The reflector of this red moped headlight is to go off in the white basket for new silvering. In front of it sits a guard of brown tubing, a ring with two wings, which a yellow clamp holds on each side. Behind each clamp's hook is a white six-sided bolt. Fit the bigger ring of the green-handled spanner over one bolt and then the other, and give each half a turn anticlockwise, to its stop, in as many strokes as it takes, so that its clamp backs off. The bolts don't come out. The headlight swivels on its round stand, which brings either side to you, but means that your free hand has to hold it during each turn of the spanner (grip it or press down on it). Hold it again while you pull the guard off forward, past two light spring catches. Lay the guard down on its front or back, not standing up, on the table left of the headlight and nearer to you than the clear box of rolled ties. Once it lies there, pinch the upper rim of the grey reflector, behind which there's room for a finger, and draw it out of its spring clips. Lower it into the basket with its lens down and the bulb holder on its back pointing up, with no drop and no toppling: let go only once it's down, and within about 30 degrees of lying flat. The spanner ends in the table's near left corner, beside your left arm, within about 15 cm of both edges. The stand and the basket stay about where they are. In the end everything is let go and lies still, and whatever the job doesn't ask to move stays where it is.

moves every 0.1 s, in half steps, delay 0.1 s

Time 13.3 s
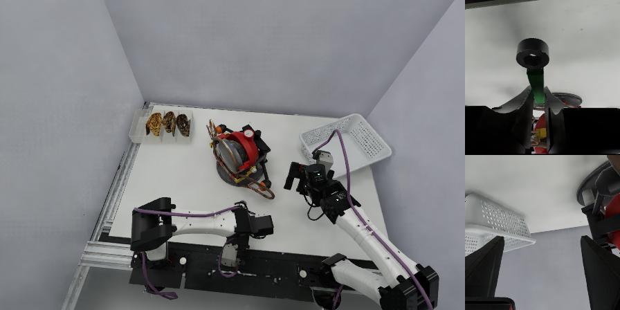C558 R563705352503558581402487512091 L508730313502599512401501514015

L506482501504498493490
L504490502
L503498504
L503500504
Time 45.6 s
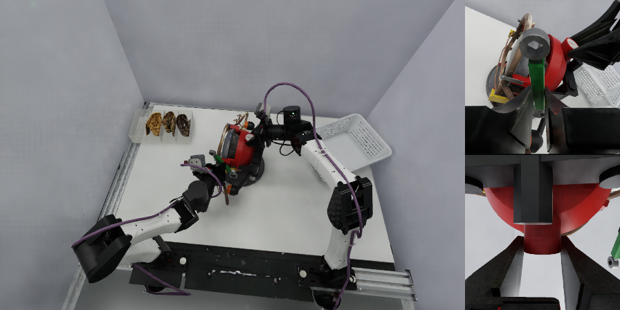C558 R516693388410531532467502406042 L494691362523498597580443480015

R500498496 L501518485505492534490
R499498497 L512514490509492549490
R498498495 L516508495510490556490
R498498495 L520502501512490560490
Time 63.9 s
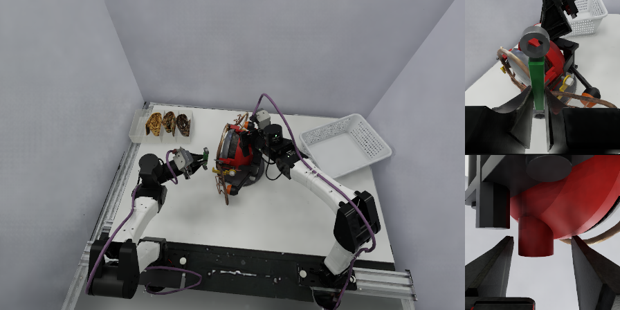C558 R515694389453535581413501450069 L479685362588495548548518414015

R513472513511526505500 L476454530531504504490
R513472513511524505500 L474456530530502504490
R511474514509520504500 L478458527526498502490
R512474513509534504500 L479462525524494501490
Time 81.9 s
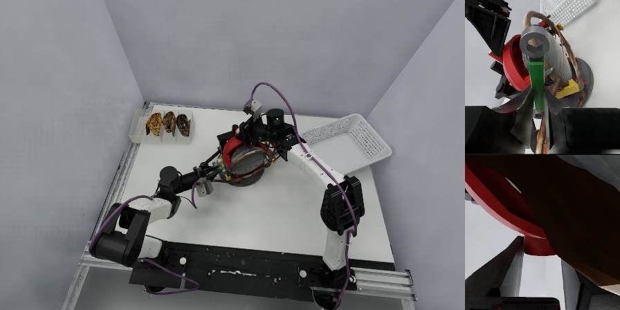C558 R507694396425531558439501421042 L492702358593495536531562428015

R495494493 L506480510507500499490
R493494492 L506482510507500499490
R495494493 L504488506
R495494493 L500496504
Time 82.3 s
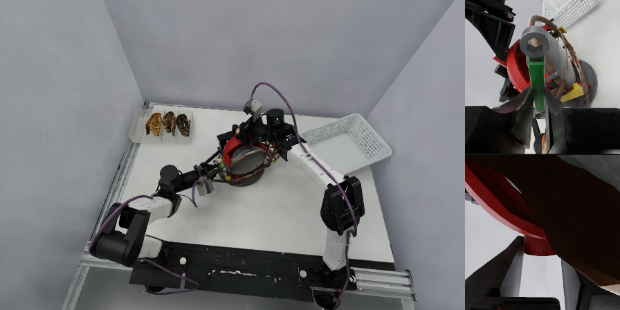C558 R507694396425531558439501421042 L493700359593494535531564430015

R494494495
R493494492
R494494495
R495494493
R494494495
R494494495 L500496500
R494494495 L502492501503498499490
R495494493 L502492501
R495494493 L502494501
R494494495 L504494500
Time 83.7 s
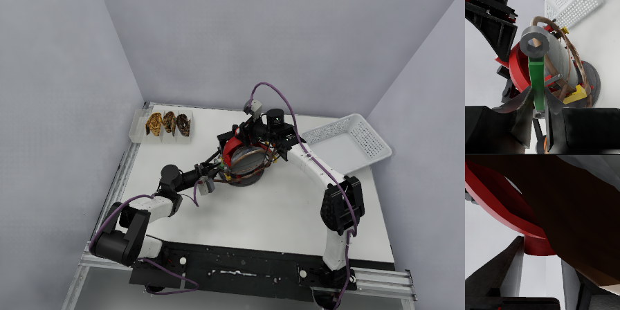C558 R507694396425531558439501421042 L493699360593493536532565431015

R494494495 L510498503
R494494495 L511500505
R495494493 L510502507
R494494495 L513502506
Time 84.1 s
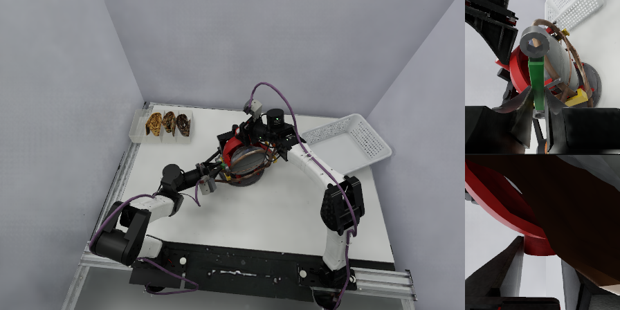C558 R507694396425531558439501421042 L495699360593493536532565431015

R495494493 L514500507
R495494493 L511498505
R494494495 L507498504
R494494495
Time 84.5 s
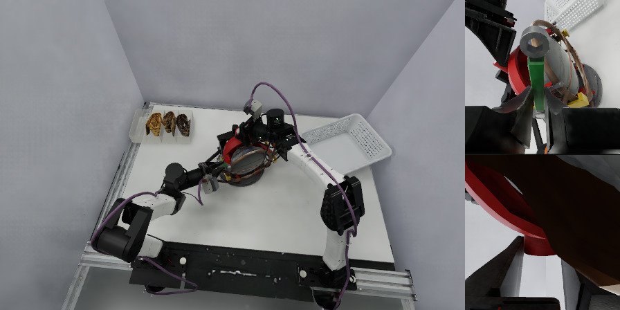C558 R507694396425531558439501421042 L497699361593493536532565431015

R494494495
R494494495
R494494495
R495494493
R494494495
R494494495
R494494495
R495494493
R495494493
R494494495
R494494495 L496490509486500493490
R494494495 L492484516471502486490
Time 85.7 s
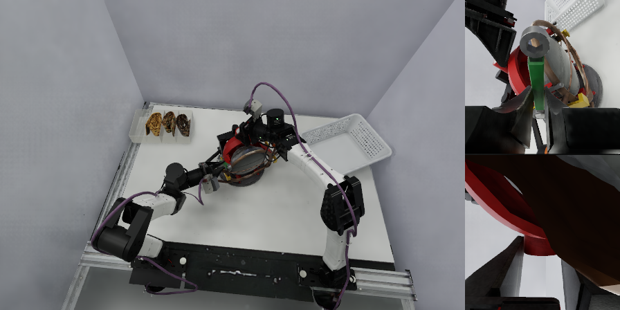C558 R507694396425531558439501421042 L497699361593493536532564430015

R494494495 L487478525458502481490
R494494495 L483476530449502477490
R495494493 L484476532445502477490
R494494495 L483476534441502475490
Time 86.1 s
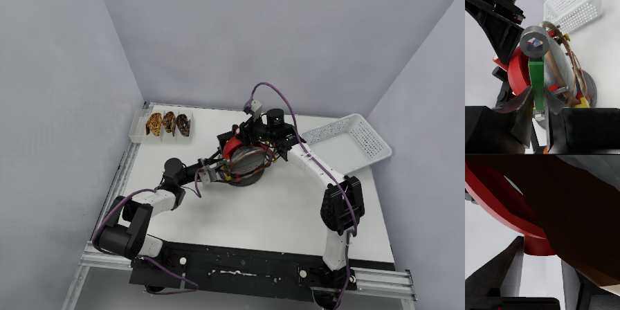C558 R507694396425531558439501421042 L496696365593492537536547420015

R495494493 L482480536441500475490
R494494495 L479482537441500475490
R494494495 L479486537441500475490
R494494495 L479488538439500474490
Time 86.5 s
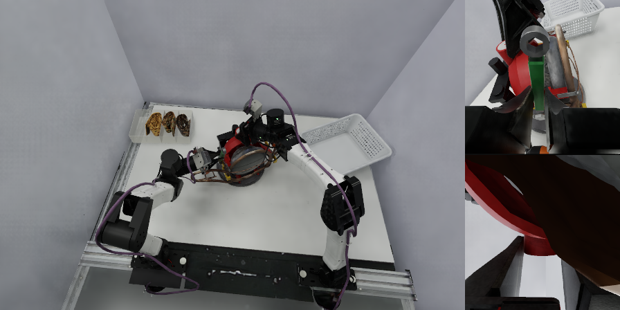C558 R507694396425531558439501421042 L493693370592492538539522411015

R494494495 L479492538439500474490
R494494495 L478494540438500476490
R494494495 L478498540438500476490
R494494495 L479500538438500476490
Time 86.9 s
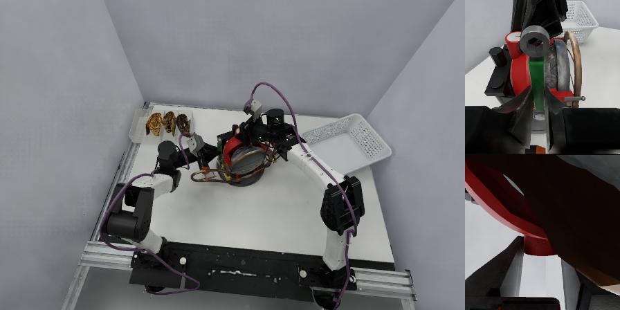C558 R507694396425531558439501421042 L490692376591492540539493408015

R494494495 L479504538438498476490
R494494495 L479508538438498476490
R494494495 L478512536438498476490
R494494495 L478514536437498473490
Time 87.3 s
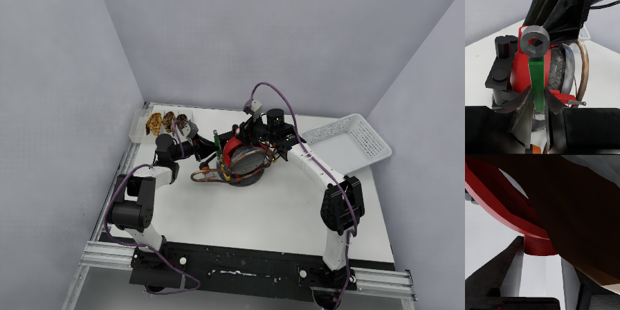C558 R507694396425531558439501421042 L488692382591493541537467413015

R496494496 L479518534437498473490
R497496496 L479520534437498475490
R497494496 L479524532437498475490
R497496496 L480526530437498475490
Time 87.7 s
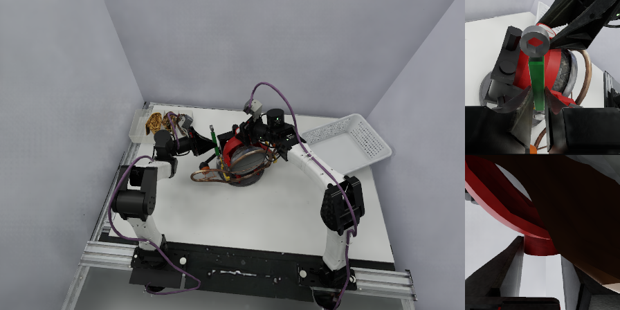C558 R507694396425531558439501421042 L485694388590494543532442425015

R497496496 L482530527435496474490
R499494497 L481532524434496476490
R497496496 L482536522432498475490
R497496496 L482540522430498474490
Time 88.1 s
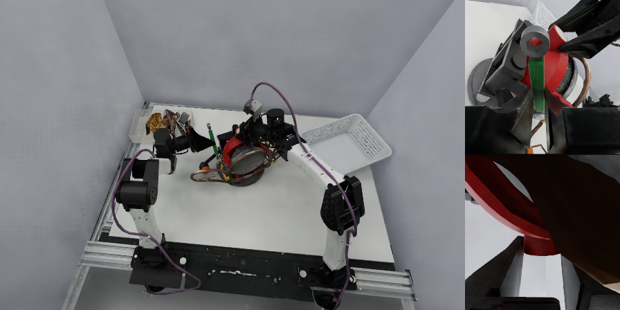C558 R507694396425531558439501421042 L483698393590496544525424441015

R497496496 L484542519428498473490
R499496497 L485544517430498474490
R499496497 L485546513430498474490
R499496497 L486548511428498473490
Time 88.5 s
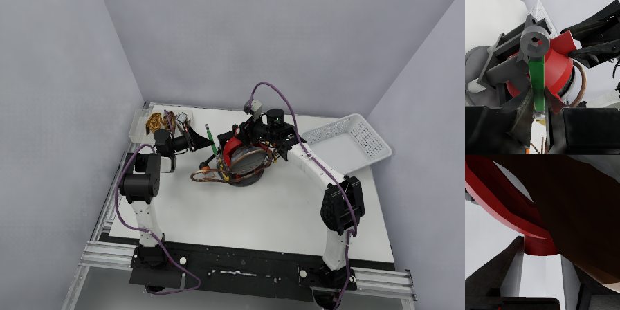C558 R507694396425531558439501421042 L481703396589497545516409462015

R497496496 L487548507430498474490
R497496496 L489546504434498476490
R499496497 L490540502441500479490
R501496498 L492530498453500486490
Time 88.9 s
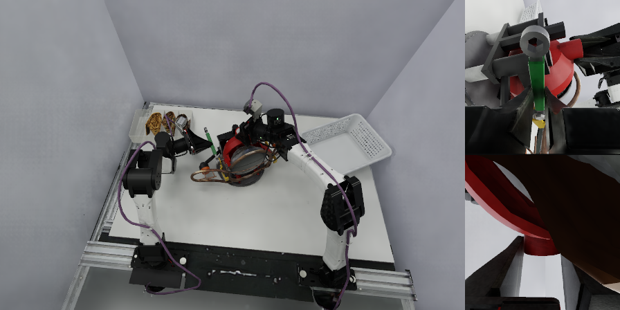C558 R507694396424531558440501420042 L479709398589499546507401484015

R501496498 L492522498465500489490
R499496497 L493516496472500493490
R499496497 L495514497476500495490
R499496497 L495506497485500499490
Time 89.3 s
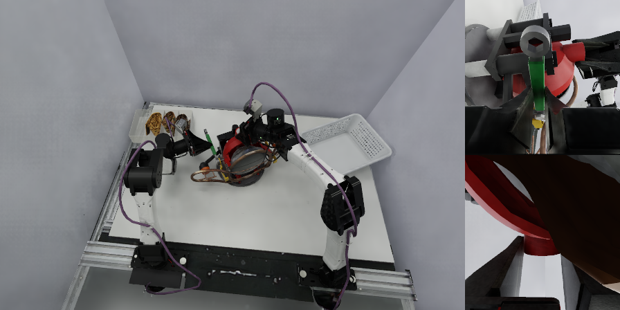C558 R507694396424531558440501420042 L479710398589499546505401489015

R501496498 L496498496493500501490
R499496497 L496492496502500505490
R499496497 L496486494509500509490
R499496497 L495486493509500509490
R501496498 L495486493508500506490
R500496500 L495488493506500505490
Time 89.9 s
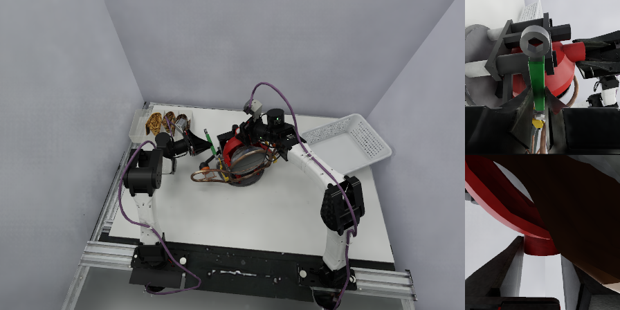C558 R507694396424531558440501420042 L479710398589500546506401488015

R501496498 L496488494506500505490
R499496497 L495488493506500505490
R499496497 L495488493506500505490
R499496497 L496490494505500503490
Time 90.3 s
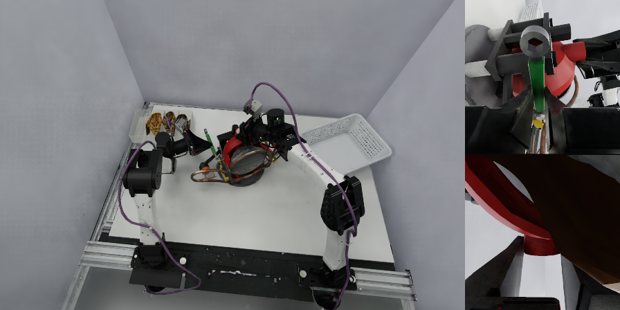C558 R507694396424531557440501420042 L479709398589501546508401487015

R500496500 L498492495
R500496500 L500496496
R502496501 L499496497
R502496501 L499496497
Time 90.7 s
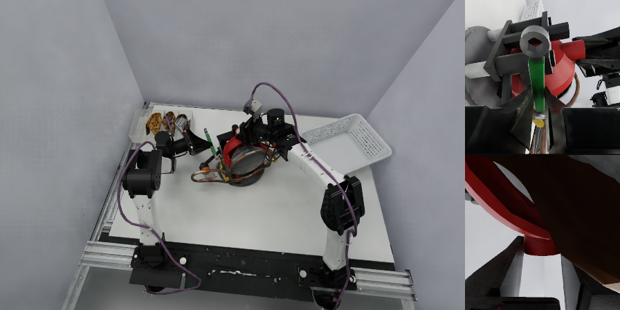C558 R507694396424531557441501420042 L479709398589501546509402485015

R502496501 L499496497
R502496501
R502496501
R502496501
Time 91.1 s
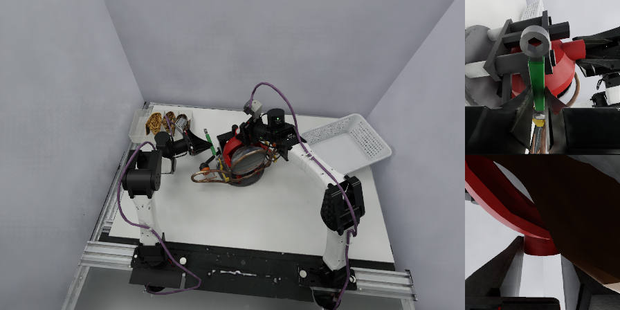C558 R507694396423531556441502419042 L479709397589501546509401485015

R502496501 L499496502
R502496501
R502496501
R504496502
R502496501 L498498499
R502496501 L498498499499500502490
R502496501 L493500496
R502496501 L489500495
R502496501 L484500492
R504496502 L479500489
R502496501 L476500486
R502496501 L474500485
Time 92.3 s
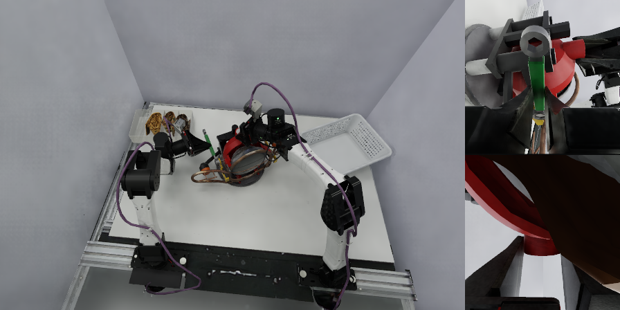C558 R507694396423531556441502419042 L477709397588501547509401487015

R502496501 L474500485
R502496501 L478506482
R502496501 L487500482514504507490
R502496501 L492490485528502512490
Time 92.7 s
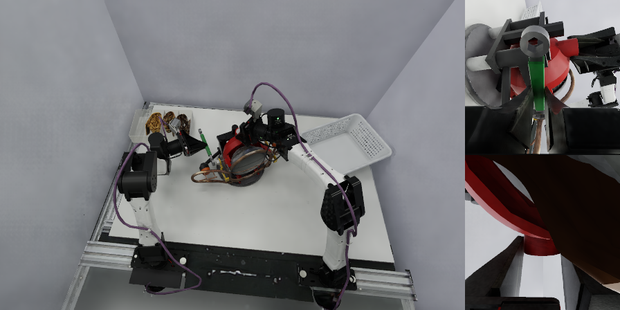C558 R507694396423531556441502419042 L473707395588501548508401486015

R504496502 L498478486542502519490
R502496501 L501474485553502524490
R502496501 L503480481556502526490
R502496501 L505490480554500527490
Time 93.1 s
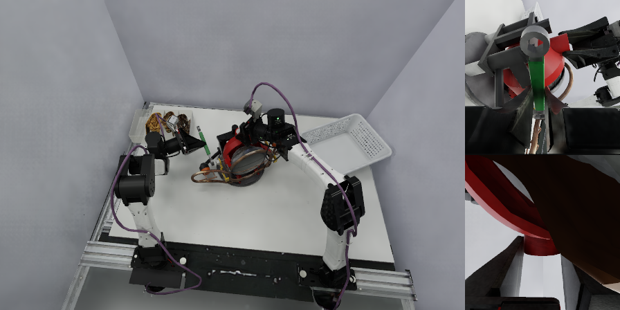C558 R507694396423531556441502419042 L473699393588497548515407467015

R502496501 L508502479549500527490
R502496501 L510504480549500527490
R502496501 L510504480549500527490
R502496501 L513506479549500527490
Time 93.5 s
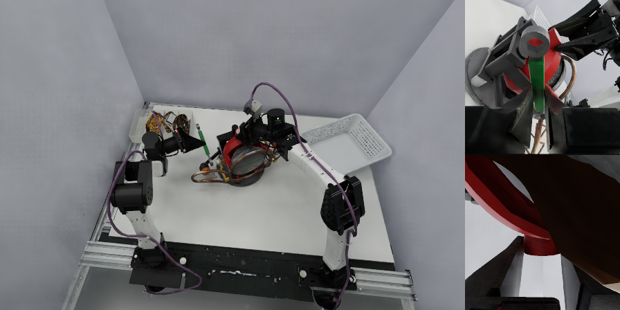C558 R507694396423531556441502419042 L473694389588494548524419446015

R502496501 L516508477548500529490
R502496501 L518510478548502529490
R502496501 L520512479548500529490
R502496501 L517514479549500527490
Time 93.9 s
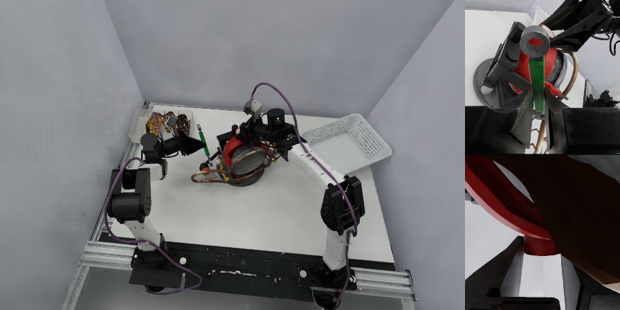C558 R507694396423531556441502419042 L475690384589492545531438428015

R502496501 L517520479546498525490
R502496501 L515522483542498523490
R502496501 L514522489536496522490
R502496501 L510524498525496517490
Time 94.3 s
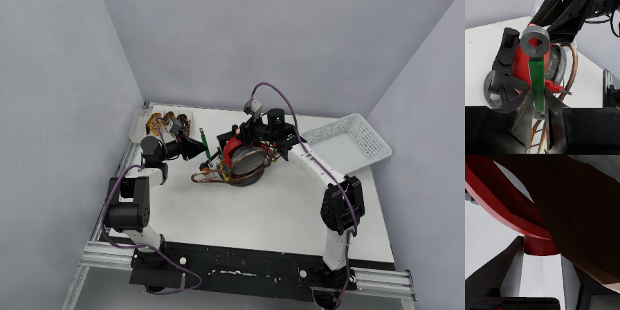C558 R507694396423531556441502419042 L478688378590491543535457417015

R502496501 L512528508514496512490
R504496502 L513532513504496509490
R501496503 L517536515499496506490
R503496504 L517536515497496505490
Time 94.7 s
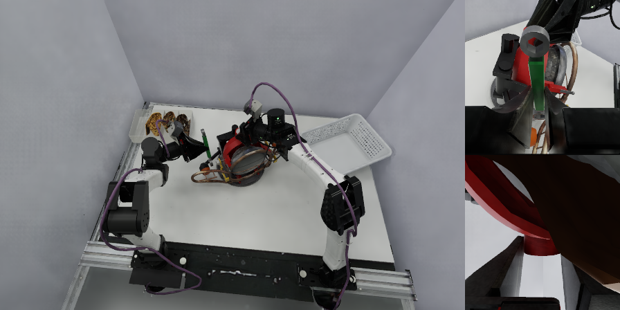C558 R507694396423531556441502419042 L479687378590490543537464414015

R502496501 L516534517497496505490
R502496501 L513534518497496505490
R504496502 L511534519497496505490
R504496502 L507534517497498505490
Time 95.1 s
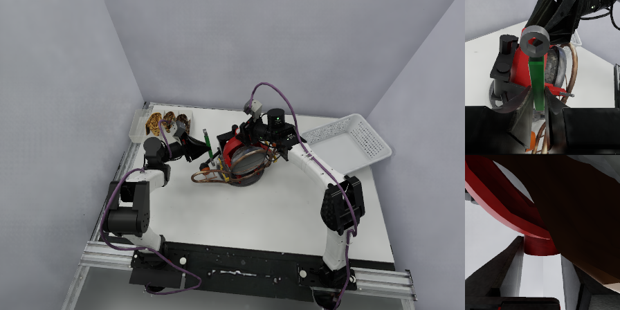C558 R507694396423531556441502419042 L480687378590490543537464414015

R504496502 L505534516497498505490
R502496501 L505534516497498505490
R504496502 L505534516496498507490
R504496502 L505532516497498505490
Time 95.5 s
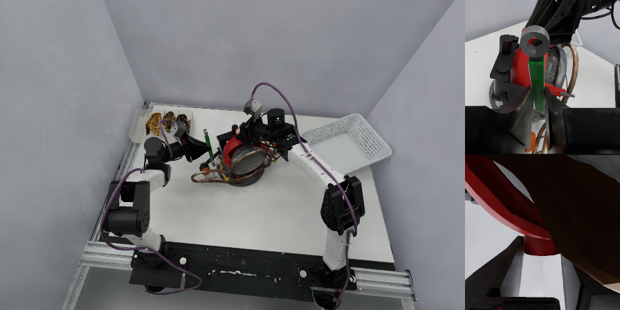C558 R507694396423531556441502419042 L481689378590491543537464414015

R502496501 L503524513
R502496501 L502510510
R502496501 L499496506
R504496502 L501490503
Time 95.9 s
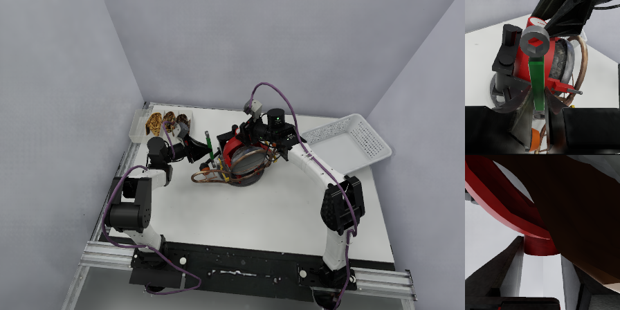C558 R507694396423531556441502419042 L481693380589493544539463416015

R503496504 L500492500
R504496502 L501496498
R502496501 L502496496
R502496501 L502496496
R504496502 L501496498
R504496502 L499498497
R502496501
R502496501
R504496502
R504496502
R502496501
R502496501 L503500495502498501490
R502496501 L504502491504496502490
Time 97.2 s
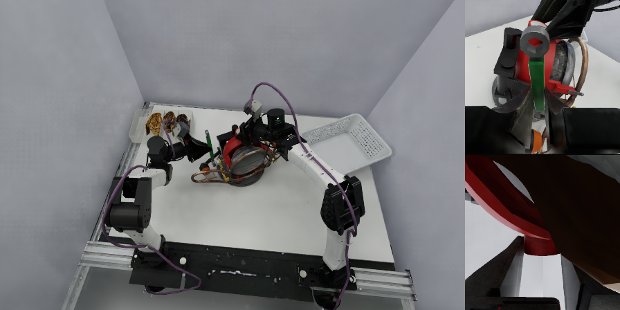C558 R507694396423531556441502419042 L481692380589493544539465415015

R504496502 L504502491
R502496501 L504502493
R501496503 L503502495
R504496502 L502502496
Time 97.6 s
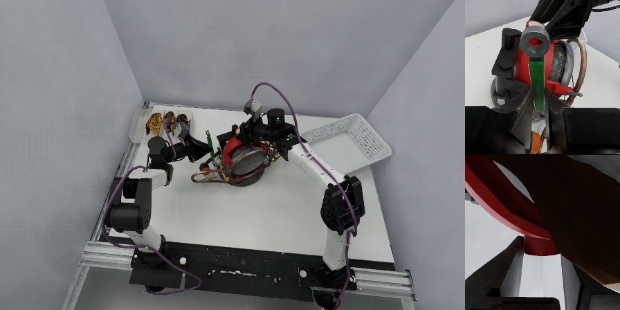C558 R507694396423531556441502419042 L482692380589493544539465415015

R504496502 L504504497
R502496501 L504504497
R502496501 L505504498
R502496501 L506504501
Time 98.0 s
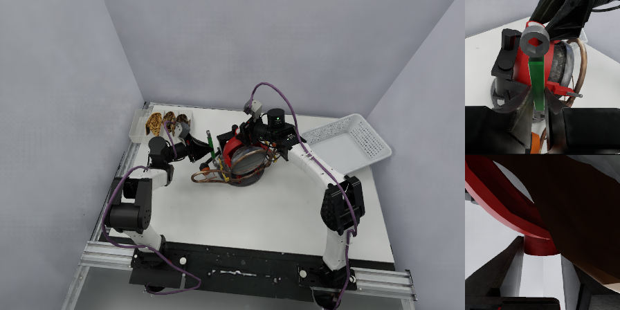C558 R507694396423531556441502419042 L483692380589493544539465415015

R502496501 L510504503
R502496501 L512504504
R502496501 L513502506
R502496501 L516502508
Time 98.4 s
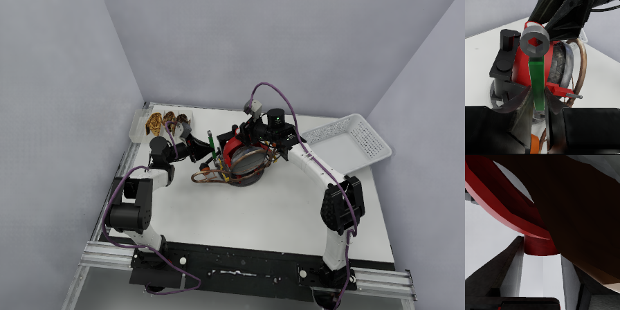C558 R507694396423531556441502419042 L484692380589493544539466415015

R504496502 L514502507
R501496503 L513500506
R503496504 L506500505
R503496504 L504500504
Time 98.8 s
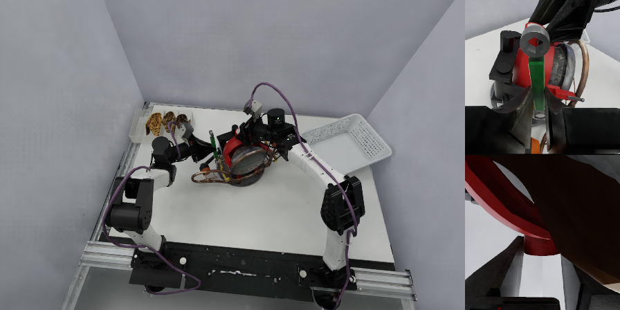C558 R507694396423531556442502419042 L485692380589493545541466415015

R503496504 L504500504
R503496504 L504500504
R503496504 L504500504
R503496504 L503500504
R503496504
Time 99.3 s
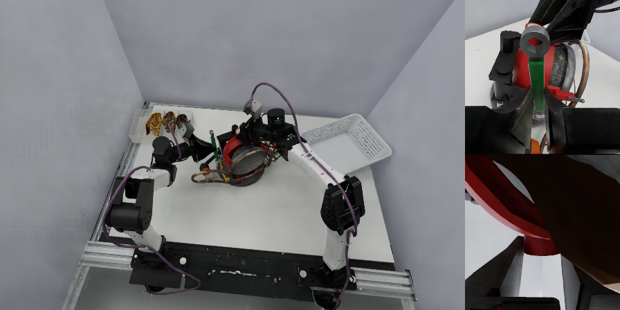C558 R507694396423531556442502419042 L486692381589493546541466415015

R503496504
R503496504
R503496504
R503496504
R503496504 L495504511487500494490
R503496504 L491508518473498487490
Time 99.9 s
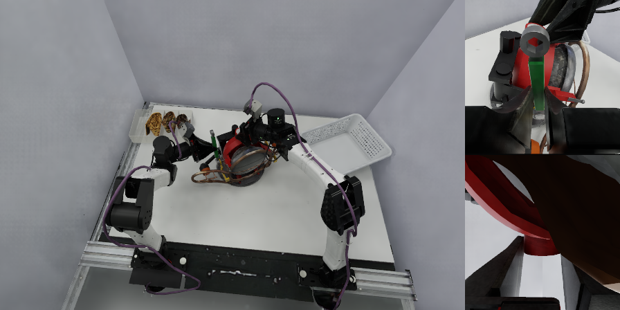C558 R507694396423531556442502419042 L486692381589493545541466415015

R503496504 L485514526462500481490
R503496504 L480516526455498478490
R503496504 L479520530450498475490
R503496504 L481524529447498476490
